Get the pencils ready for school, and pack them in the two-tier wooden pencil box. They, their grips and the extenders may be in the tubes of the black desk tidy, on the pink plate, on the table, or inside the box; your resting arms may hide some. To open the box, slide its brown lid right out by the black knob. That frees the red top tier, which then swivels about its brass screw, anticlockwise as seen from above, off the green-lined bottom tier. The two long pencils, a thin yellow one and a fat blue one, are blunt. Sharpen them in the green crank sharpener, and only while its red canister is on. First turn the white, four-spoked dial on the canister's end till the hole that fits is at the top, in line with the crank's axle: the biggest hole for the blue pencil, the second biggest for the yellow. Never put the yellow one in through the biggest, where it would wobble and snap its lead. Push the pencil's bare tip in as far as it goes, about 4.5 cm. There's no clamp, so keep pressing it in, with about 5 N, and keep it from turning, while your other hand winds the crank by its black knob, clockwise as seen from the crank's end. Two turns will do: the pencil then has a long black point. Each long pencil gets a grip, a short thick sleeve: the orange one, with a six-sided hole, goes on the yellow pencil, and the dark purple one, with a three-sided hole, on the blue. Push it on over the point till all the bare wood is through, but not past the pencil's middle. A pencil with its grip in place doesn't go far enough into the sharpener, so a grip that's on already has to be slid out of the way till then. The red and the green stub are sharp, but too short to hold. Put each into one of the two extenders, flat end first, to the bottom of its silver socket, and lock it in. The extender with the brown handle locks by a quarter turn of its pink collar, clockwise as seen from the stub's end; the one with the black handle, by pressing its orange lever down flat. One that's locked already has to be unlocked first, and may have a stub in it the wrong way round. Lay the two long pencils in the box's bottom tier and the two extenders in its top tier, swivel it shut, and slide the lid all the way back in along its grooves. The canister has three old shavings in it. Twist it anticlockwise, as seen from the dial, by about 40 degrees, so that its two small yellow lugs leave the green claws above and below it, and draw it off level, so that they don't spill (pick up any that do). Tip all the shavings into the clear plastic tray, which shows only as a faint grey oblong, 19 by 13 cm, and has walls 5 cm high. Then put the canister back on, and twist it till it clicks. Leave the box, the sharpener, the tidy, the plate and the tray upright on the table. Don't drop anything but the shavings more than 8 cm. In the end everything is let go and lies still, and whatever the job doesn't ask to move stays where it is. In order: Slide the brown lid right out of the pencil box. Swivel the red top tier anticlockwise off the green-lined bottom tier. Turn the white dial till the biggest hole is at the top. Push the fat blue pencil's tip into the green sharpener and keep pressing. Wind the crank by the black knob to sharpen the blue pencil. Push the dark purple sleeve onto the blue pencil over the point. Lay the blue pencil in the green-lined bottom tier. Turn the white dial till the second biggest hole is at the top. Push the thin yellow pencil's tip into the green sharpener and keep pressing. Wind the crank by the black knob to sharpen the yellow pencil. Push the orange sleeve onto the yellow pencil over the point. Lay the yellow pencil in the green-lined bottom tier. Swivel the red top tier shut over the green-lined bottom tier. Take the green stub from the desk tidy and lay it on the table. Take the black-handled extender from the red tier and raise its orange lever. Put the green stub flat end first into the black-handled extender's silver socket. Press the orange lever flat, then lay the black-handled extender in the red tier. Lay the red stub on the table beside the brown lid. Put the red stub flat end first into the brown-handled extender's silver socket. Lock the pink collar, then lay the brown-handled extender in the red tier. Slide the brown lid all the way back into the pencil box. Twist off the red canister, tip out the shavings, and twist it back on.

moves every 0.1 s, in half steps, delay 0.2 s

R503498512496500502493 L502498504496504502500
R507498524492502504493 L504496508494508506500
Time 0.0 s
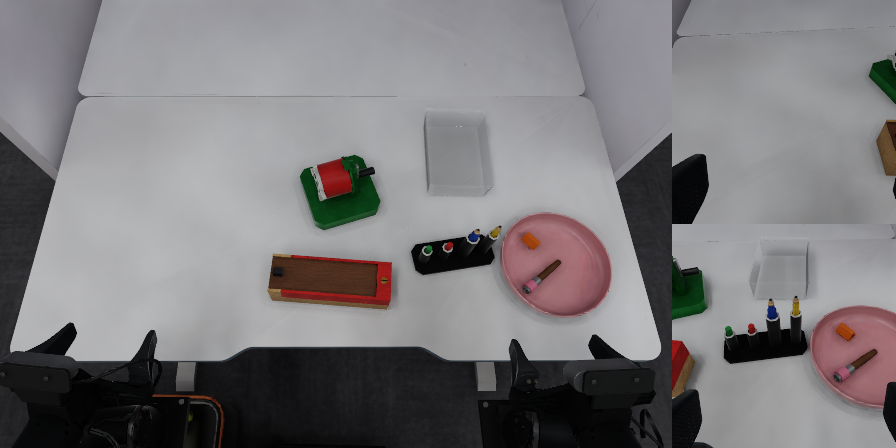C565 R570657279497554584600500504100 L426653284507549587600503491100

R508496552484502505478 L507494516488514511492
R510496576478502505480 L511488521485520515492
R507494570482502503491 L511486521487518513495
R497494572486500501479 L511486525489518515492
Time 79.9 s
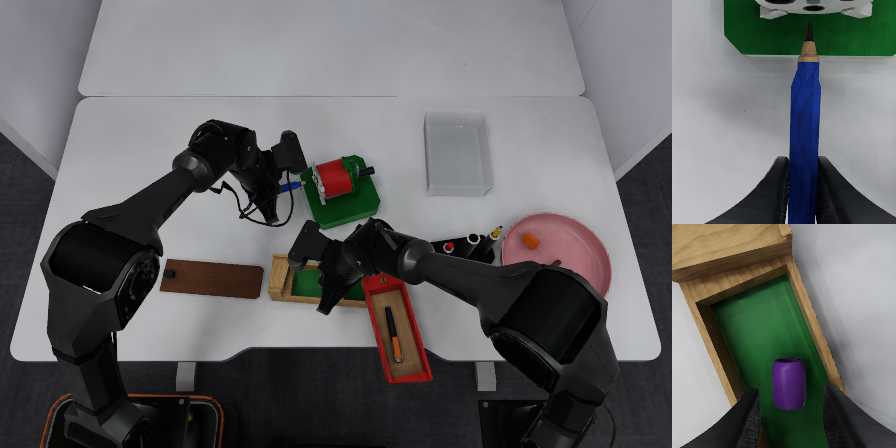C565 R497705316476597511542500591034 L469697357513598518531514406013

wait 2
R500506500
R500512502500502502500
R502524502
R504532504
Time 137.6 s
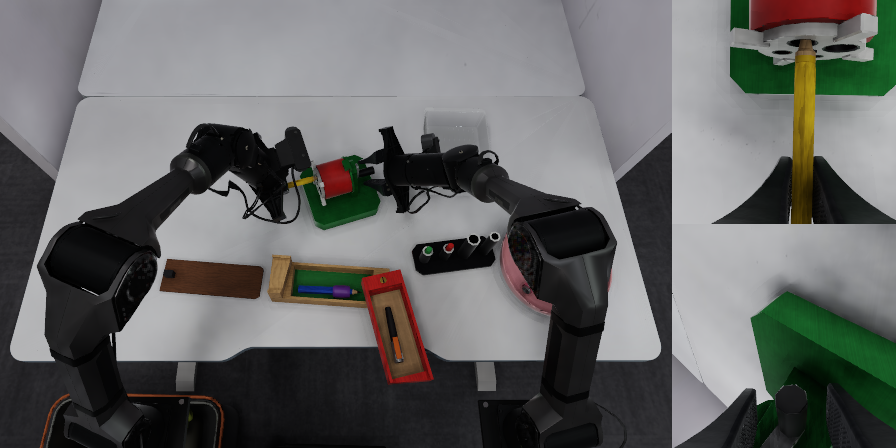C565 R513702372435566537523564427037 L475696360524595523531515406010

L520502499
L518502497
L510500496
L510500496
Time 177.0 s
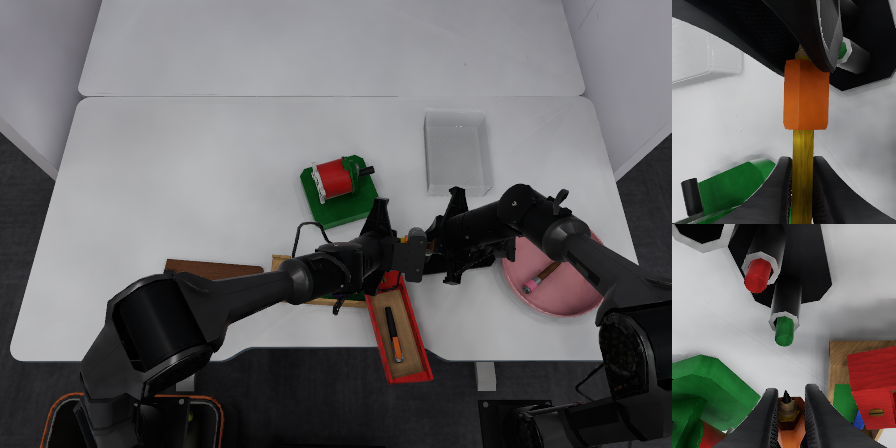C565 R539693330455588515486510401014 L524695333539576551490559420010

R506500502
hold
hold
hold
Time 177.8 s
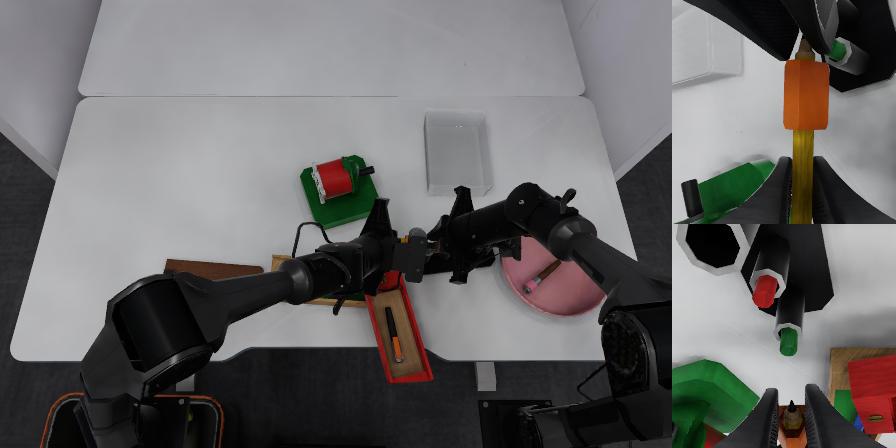C565 R541693330455588514487509401014 L524695333539576551490559420010

hold
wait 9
R500500500500500500507
R500500500500500500507
hold
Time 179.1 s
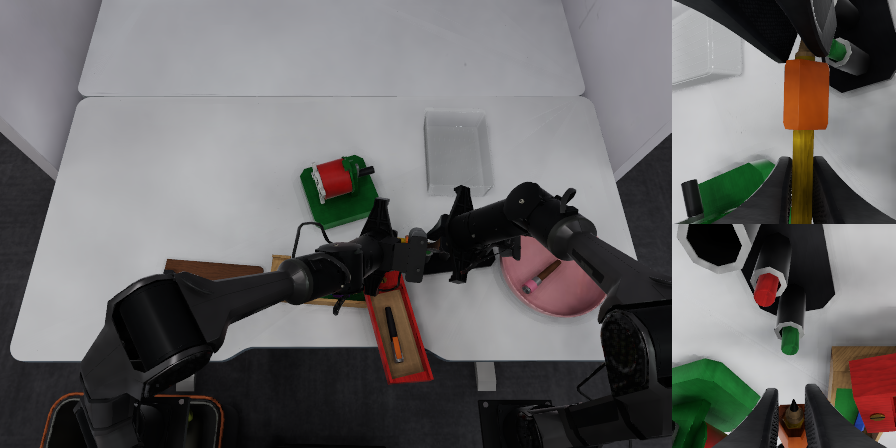C565 R540693330455588515487509401017 L524695333539576551490559420010

hold
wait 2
R500500500500500500506
R500500500500500500506
hold
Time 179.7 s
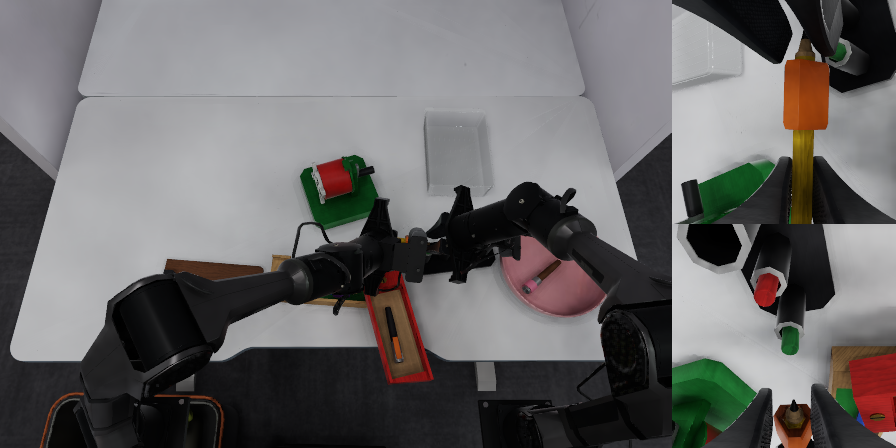C565 R540693330455588514487509401023 L524695333539576551490559420010

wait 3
L498500500
L496498500498500500491
R504494498 L476496495490498502491
R508488498 L455494490482498505491
R514476495 L433494481472496507491
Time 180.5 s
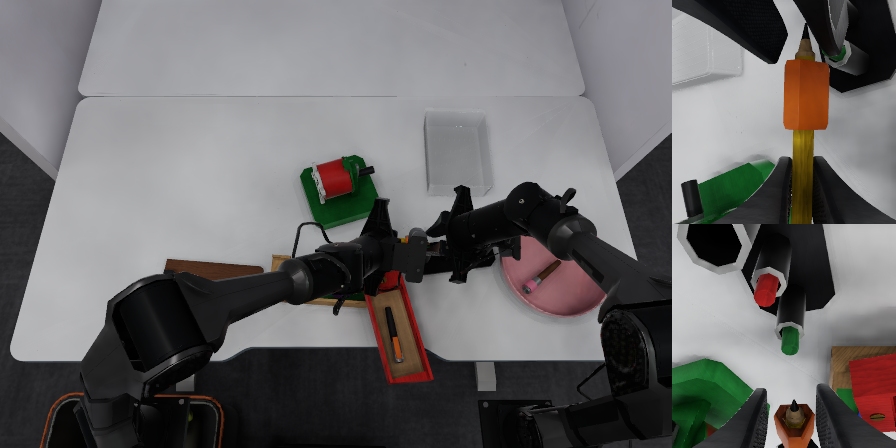C565 R541693330455588514486509401026 L524695332539577550489558419010

R518462493 L413498476464494510491
R518464493 L425504476468496510491
R516470493 L425510474468496508491
R514476495 L423516472466496508491
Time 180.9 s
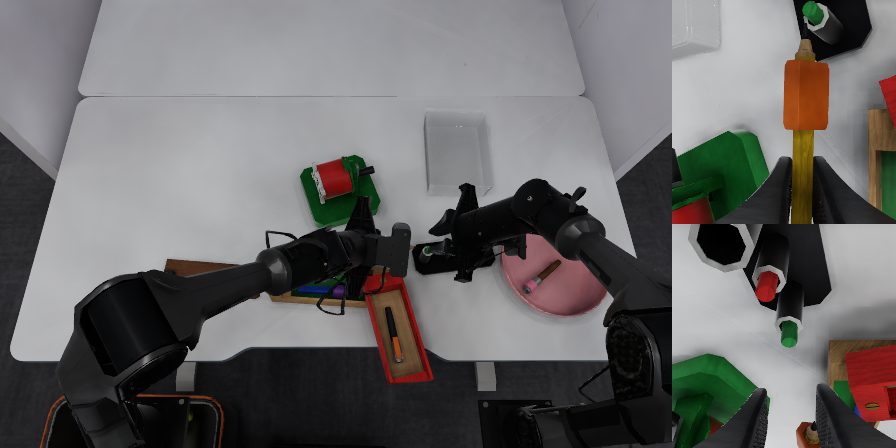C565 R542689329454587514486509401026 L513693329535586538490544411010

R512480495 L427518471468498508491
R510484498 L435520475472498507491
R508490498 L445520479476498507491
R506494500 L453518480480498505491
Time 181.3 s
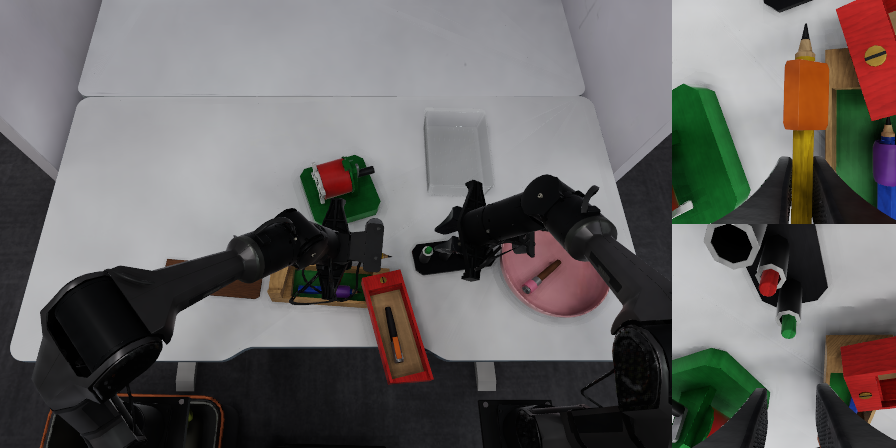C565 R544686329454588514487508401026 L503695325531592524489528405010

R504494500 L459516484482498505491
R504494500 L465514486486498505491
R504494500 L471510487488498503491
R502496498 L475510489490498502491
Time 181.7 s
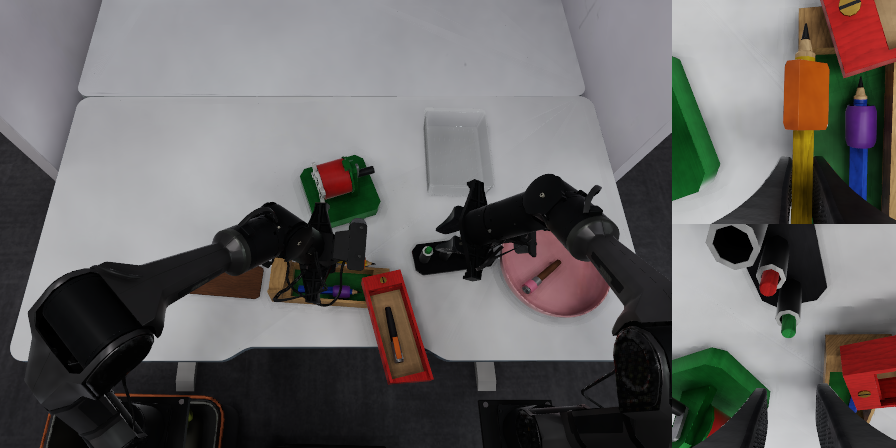C565 R544686329454588514487509401026 L497697323528595516490519402010

L475510489490498502491
L475510489490498502491
L475510489490498502491
L478510491492500500491
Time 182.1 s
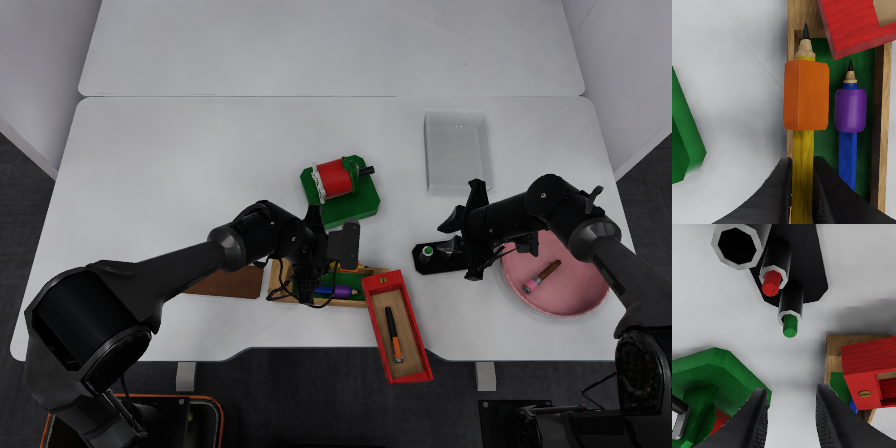C565 R544685329455588515487509401026 L494699322527596512491515402010

L484506493494500500491
L488504495
L492502494
L492504494
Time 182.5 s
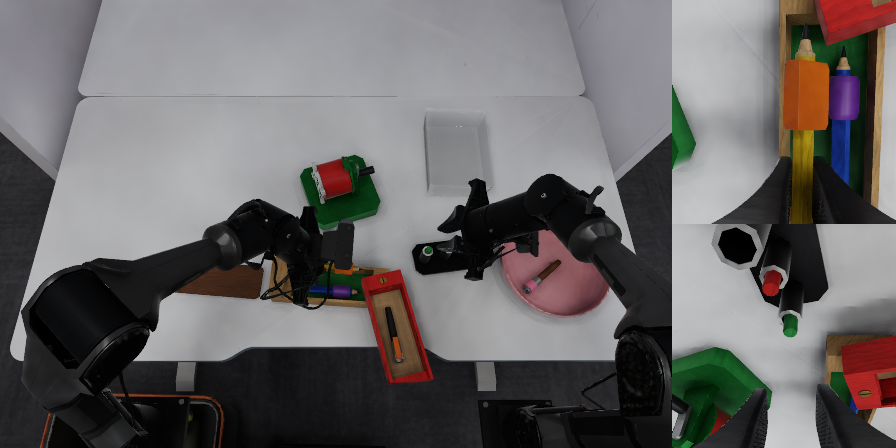C565 R544685329455588515487509401026 L492699321526596510491513401010

L492502494
L494502496
L496502498
hold
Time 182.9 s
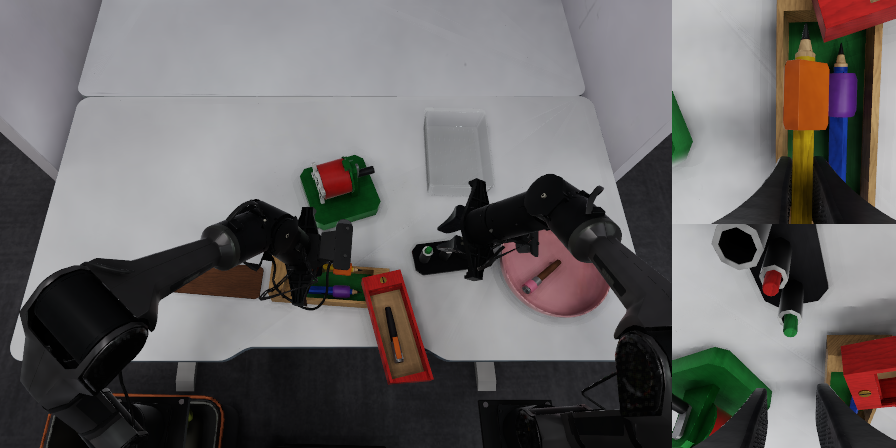C565 R544685329455588515487509401026 L491699321526596509491512401010

hold
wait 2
L500502500496500498491
L500504500492500496491
L500512500486500497491
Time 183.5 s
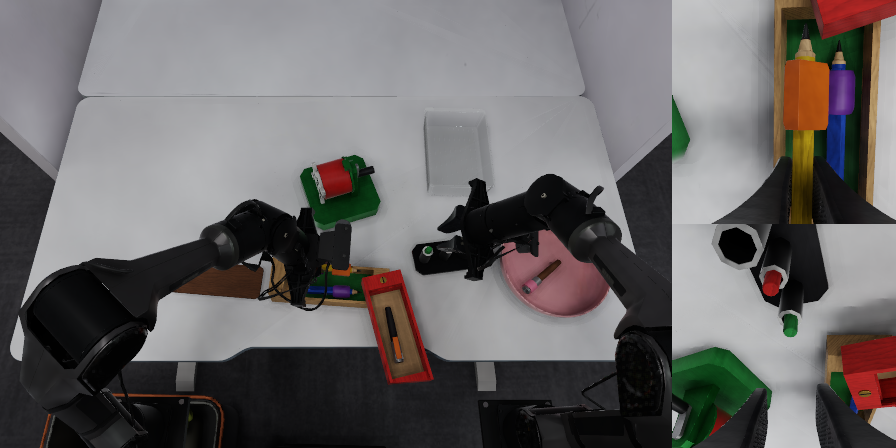C565 R544685329455588515487509401026 L491700321527596508491511401010

L500518500482500497491
L502532502486500501491
L504542500492500506491
L506546502496500508491
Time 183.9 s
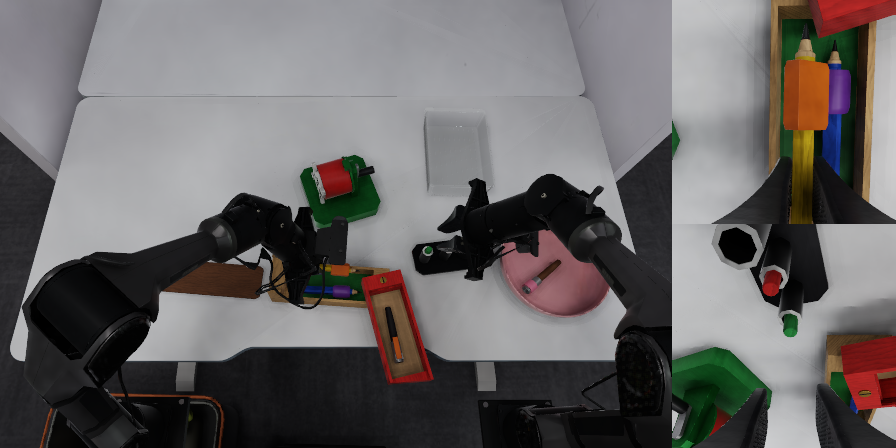C565 R544685329455588515487509401026 L490701320528596501492504400010

L506548504498500510491
L510540506502500506491
L512534505
L516524505
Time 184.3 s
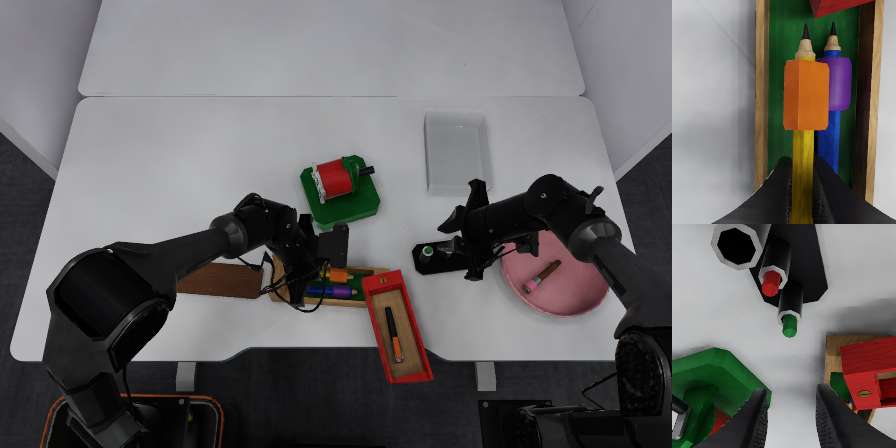C565 R544685329455588515487509401026 L490709320524597498492500400010

L518518503
L516518501
L514520505500500496491
L512520507502500492491
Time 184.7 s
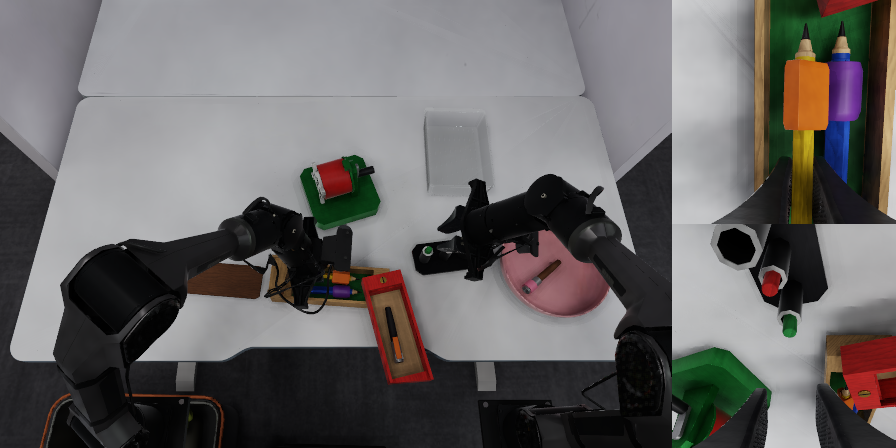C565 R544685329455588515487509401026 L491711320523597499491501400010

L510522508502500492491
L506524506502500492491
L500526504500498494491
L500524502500500494491
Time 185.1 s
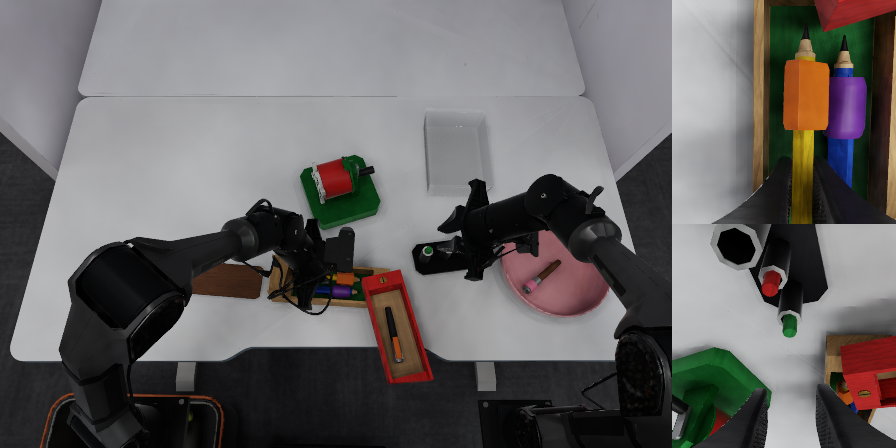C565 R544685329455588515487509401026 L493713320528596499491501400010

L500518502500500496514
L500514502500500498505
L498510502
L498510502
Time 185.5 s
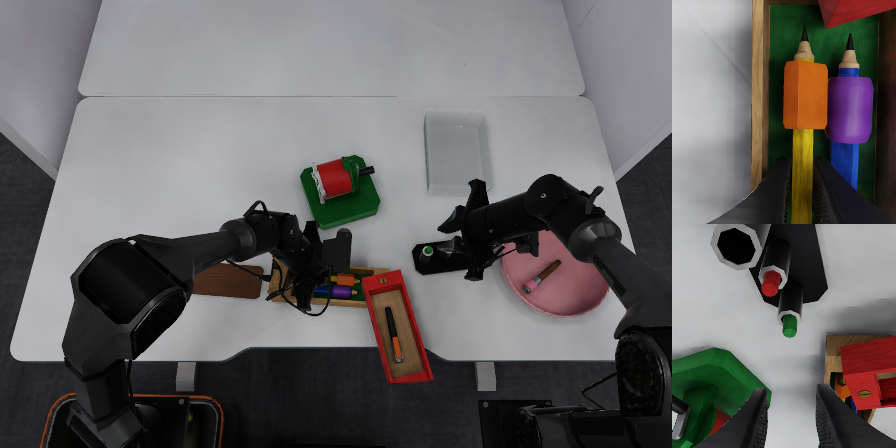C565 R544685329455588515487509401026 L493715320531595498491501400017

L498512502
L498512500
L498510500
L498506502
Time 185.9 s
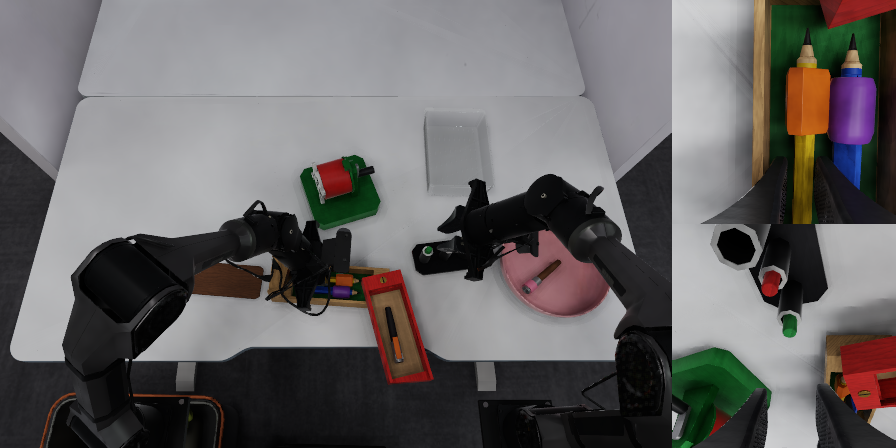C565 R544685329455588515487509401026 L493715320531595498492501400015

L500504502
hold
hold
hold
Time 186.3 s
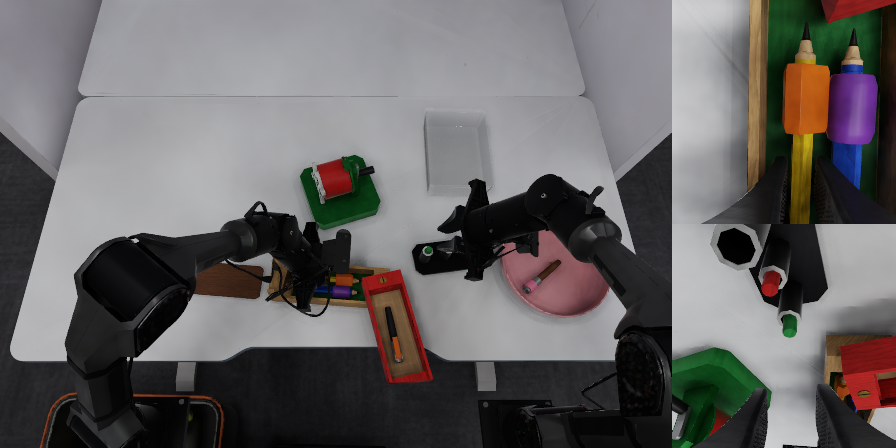C565 R544685329455588515487509401026 L493716320531595498492501400014

hold
L500488502
L500478502
L500454500
L500432500
L512418501496494496500
L520416501492488494500
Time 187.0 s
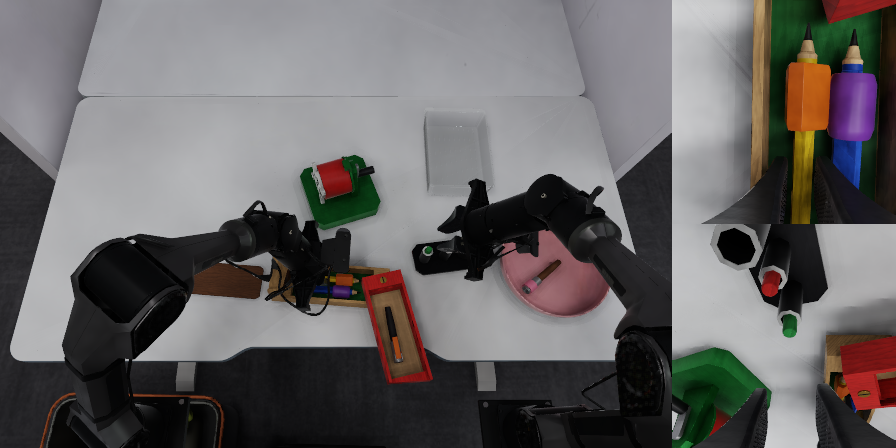C565 R544685329455588515487509401026 L493712321531595499492502400014

L536424500484480491506
L548432500479474489506
L556440495475468489509
L560448491471464489507
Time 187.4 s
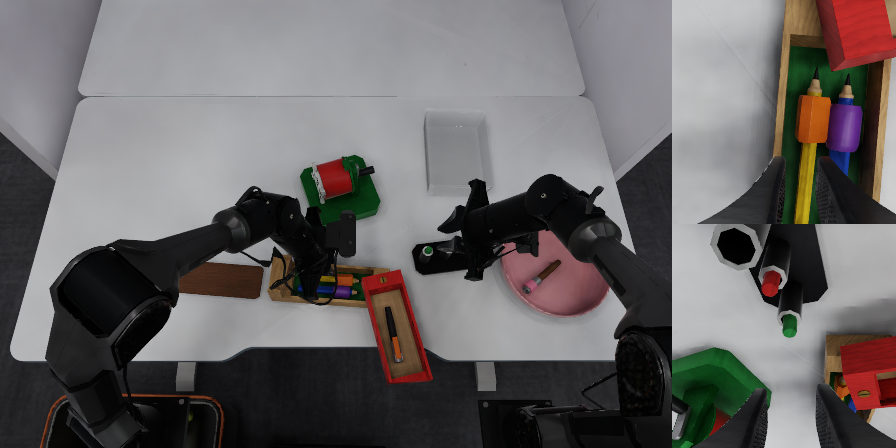C565 R544685329455588515487509401026 L498701323535594497501497400019

L561458479468462492510
L559462473466462494507
L557464467464464498510
L554466465464464500507
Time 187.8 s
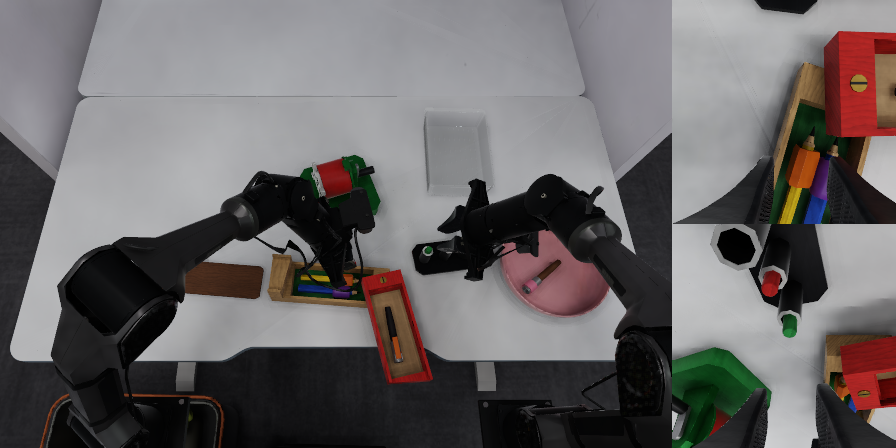C565 R544685329455588515487509401026 L507694323541591493523483404031

L550470460466464504510
L548474458466464508507
L544478454468462510510
L540480452471462513507
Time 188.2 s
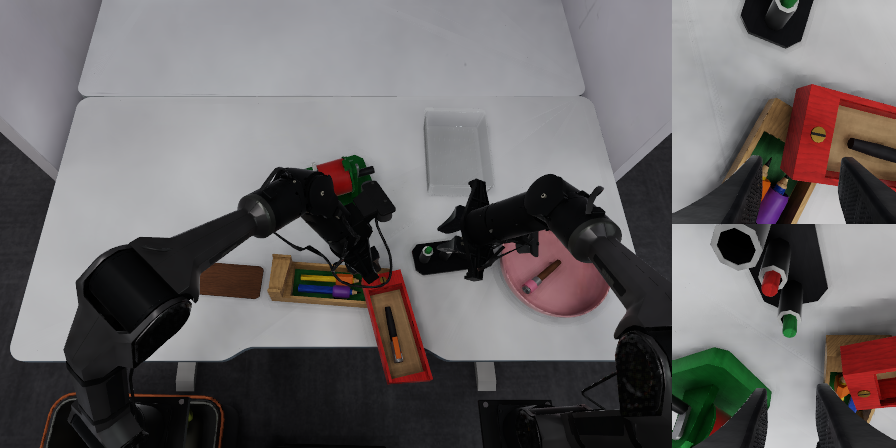C565 R544685329455588515487509401026 L516690319543590487543467416043

L534486450473464515510
L530490451475464519508
L526494451477464521511
L522496451479462523507
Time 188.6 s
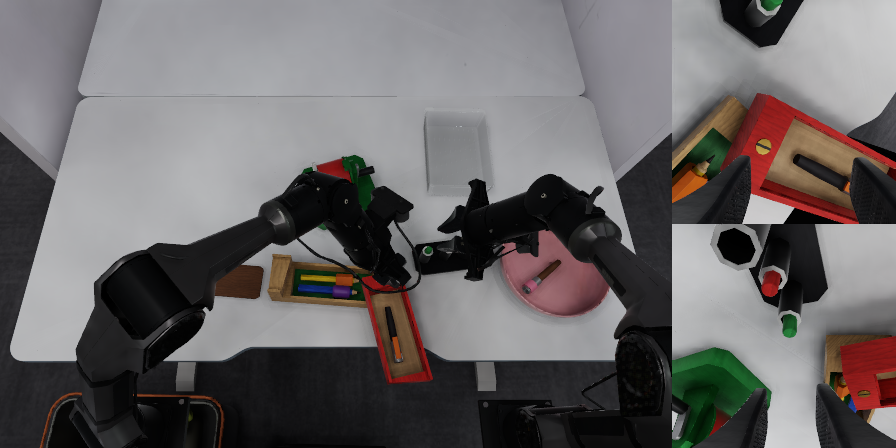C565 R544685329455588515487509401026 L522688312540590483563460433056

L518498449483462523510
L516500449487460525507
L512504451489460525510
L510506453493460524507
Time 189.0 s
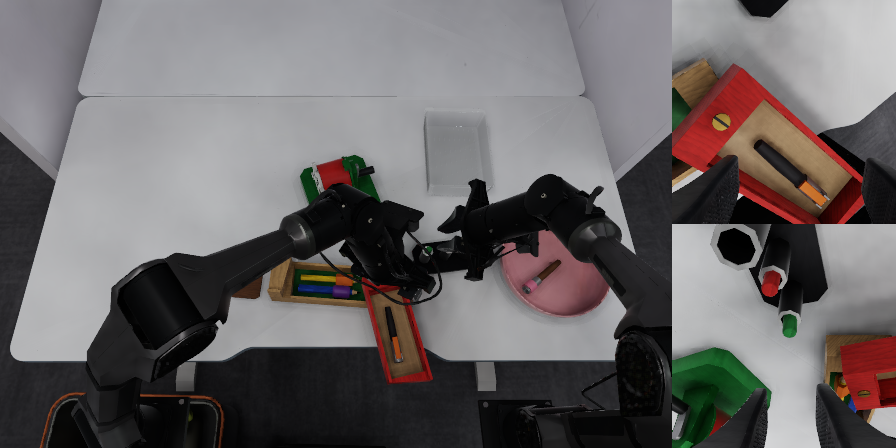C565 R544685329455588515487509401026 L526689305533593483580463453069

L506508456497460524510
L506508456499458524507
L504508458503458524508
L502510460507458522505
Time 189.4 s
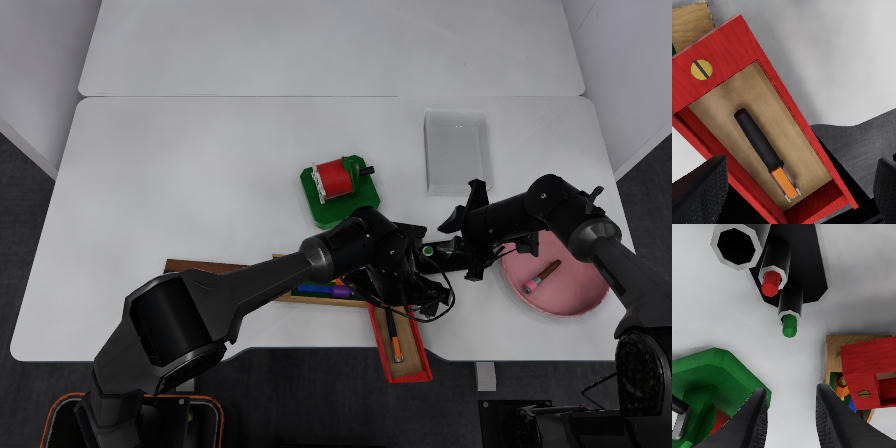C565 R544685329455588515487509401026 L527691298524596487593474475081

L500510462511458519505
L498510464515458519500
L494512466519460515500
L493512472521464511500
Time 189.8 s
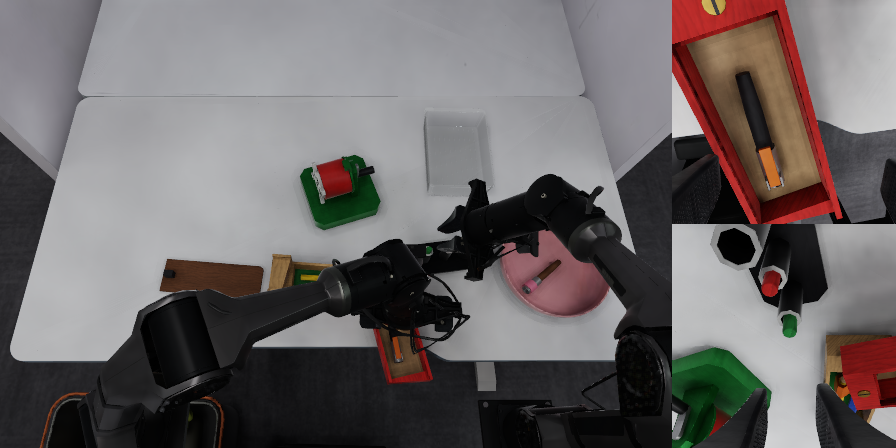C565 R544685329455588515487509401026 L528693292515599497599485497087

L493510478518472507500
L497502484518478503500
L499498486518482501500
L499496486520482499500
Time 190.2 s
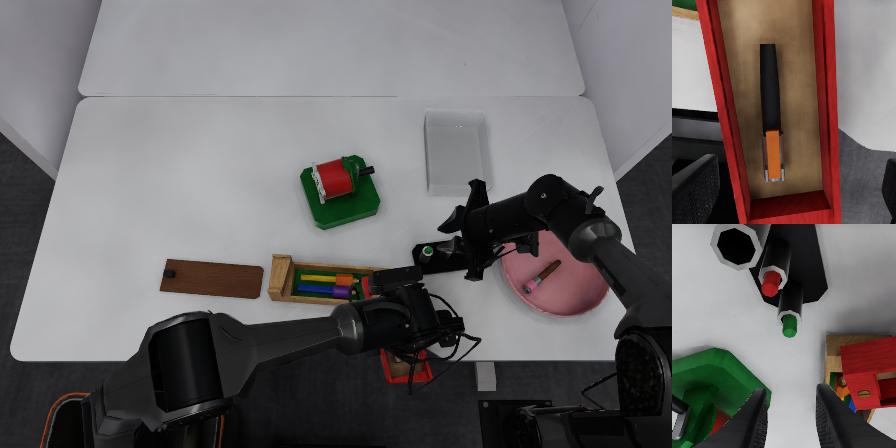C565 R545685329455588515487509401026 L528696288509599509599490512088

L499494488516486499500
L498494490514488499500
L498492490514490497500
L498490494512494497500
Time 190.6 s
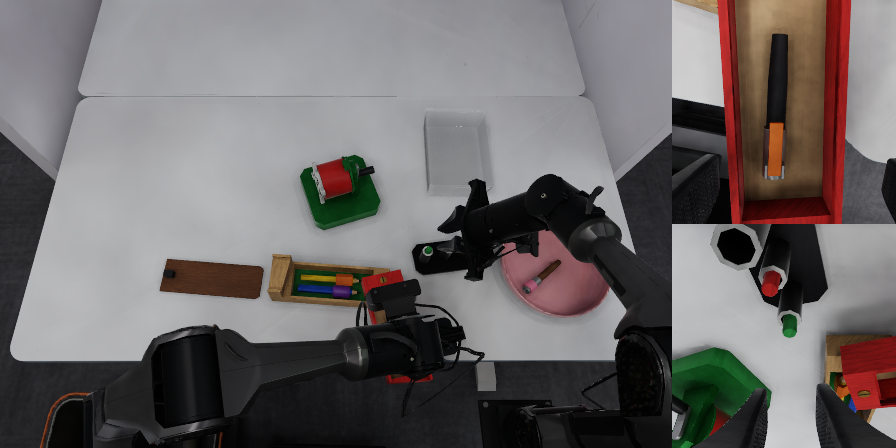C565 R545685329455588515487509401026 L528697286507598518598489519088

L500488496508496498500
L500484498
L500484498
L500484498
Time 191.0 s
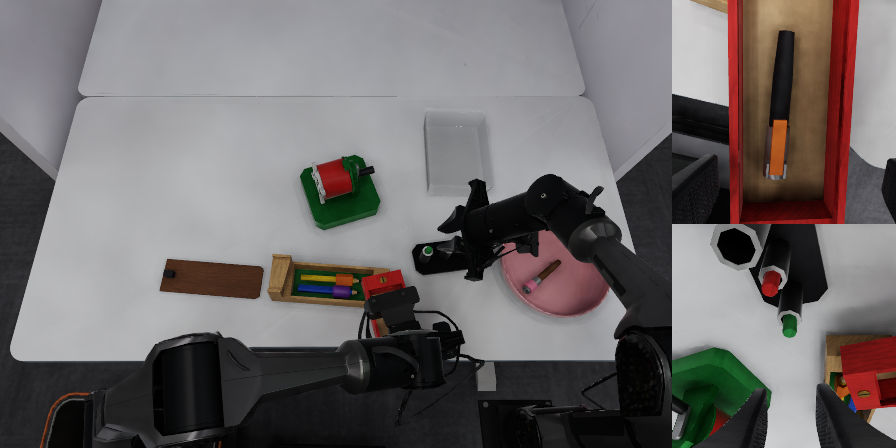C565 R545685329455588515487509401026 L527698286507597522597488522088

L500484498
L500488498
L498494500
hold
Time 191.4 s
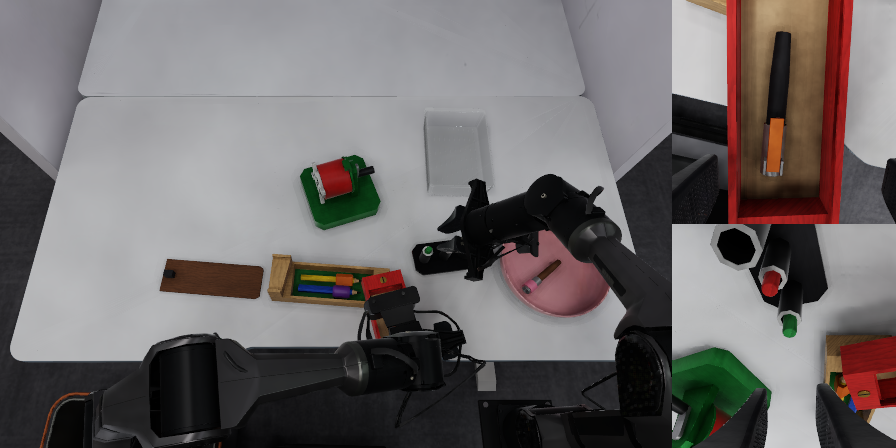C565 R545685329455588515487509401026 L528696285508597523597487522088

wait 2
L498508500
L498516500
L498532500
L500546500
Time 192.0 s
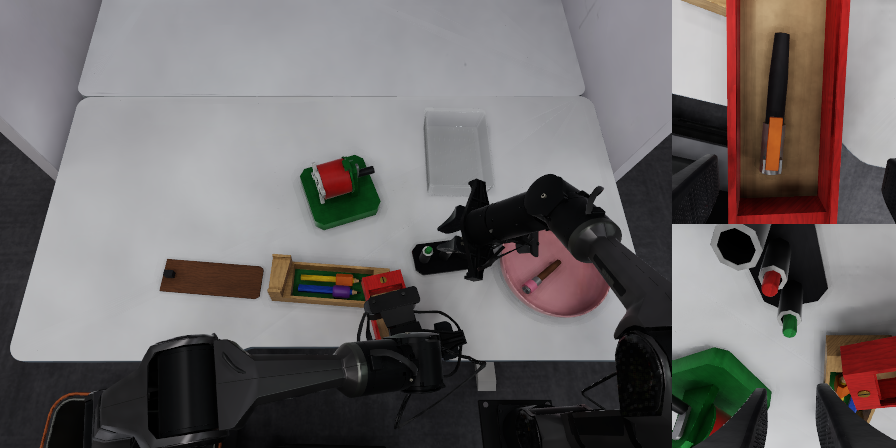C565 R545685329455588515487509401026 L527697285508597523597487522088

L502550500500502500492
L502550500500502502492
L502538500500502502494
L502526500
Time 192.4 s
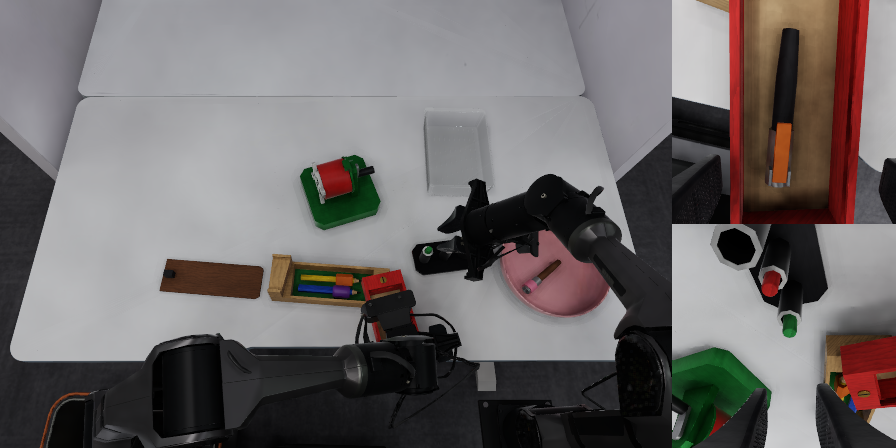C565 R545685329455588515487509401026 L527702285508597524597487522081

L496518500500506500500
L490516500500512500500
L478514499500522500500
L472506499500530500500
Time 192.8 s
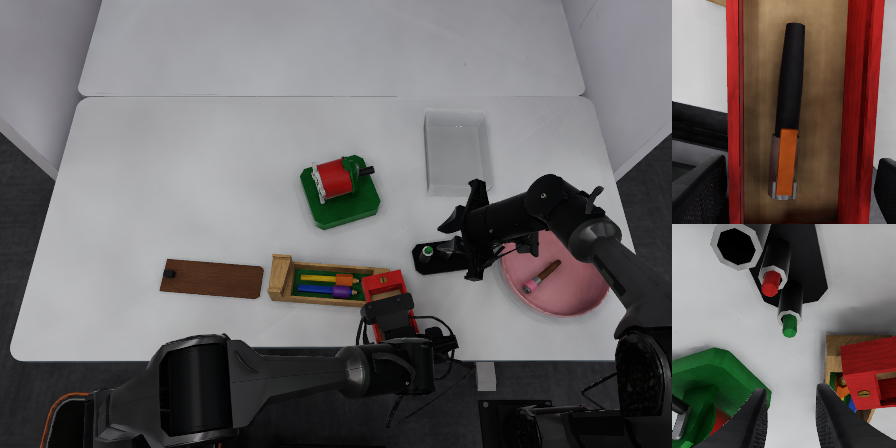C565 R545685329455588515487509401026 L526706285508597523597488520079

L464502502500538500500
L462502504500540500500
L460504504500540500500
L460504506500540500500
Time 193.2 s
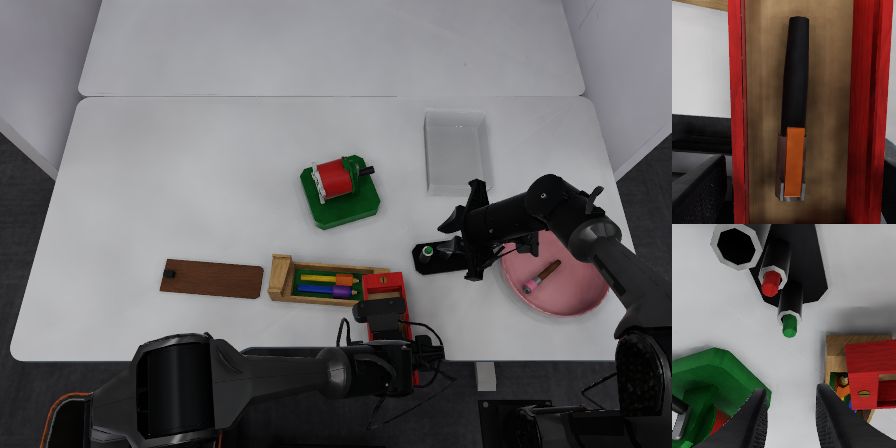C565 R545685329455588515487509401026 L520706284512597522599488500079

L460504510500540500500
L461504512500540500500
L461504514500540498500
L461504516500540498500
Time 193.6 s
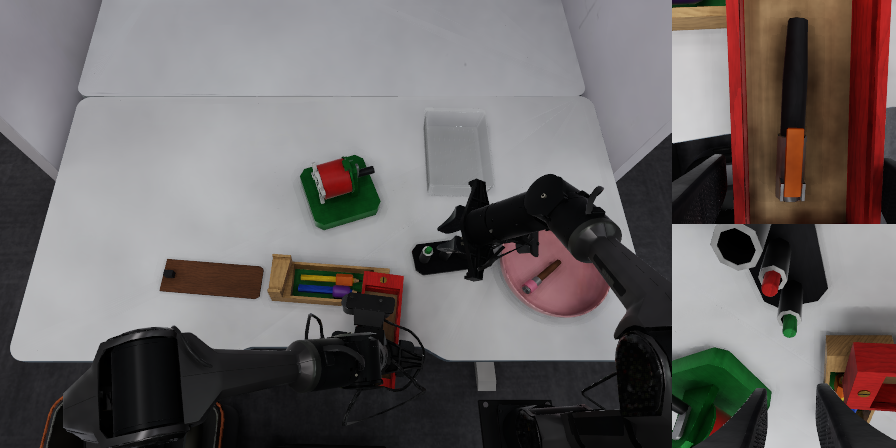C565 R545685329455588515487509401026 L513706285516597518597488477079

L463504520500540500500
L463504522500540500500
L463504524500540500500
L465504526500540498500
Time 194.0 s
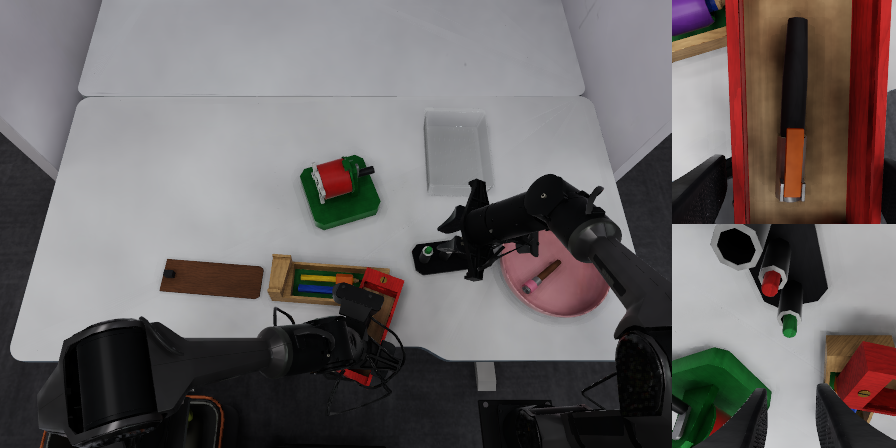C565 R545685329455588515487509401026 L507706287520597514589488456079

L467504528502540498500
L469502529502540498500
L469502531502540500500
L472502533502540500500
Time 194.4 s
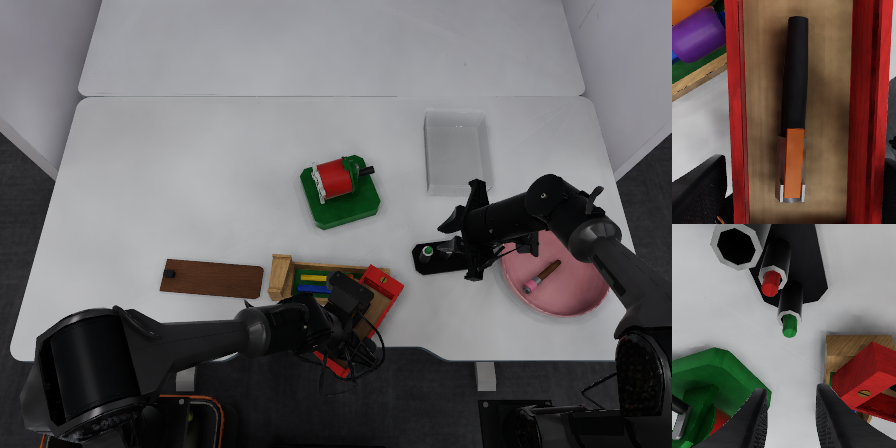C565 R545685329455588515487509401026 L501706291523597508576488436079

L472502535500540500500
L472502535500540500500
L474502537500540500500
L478502537500540500500
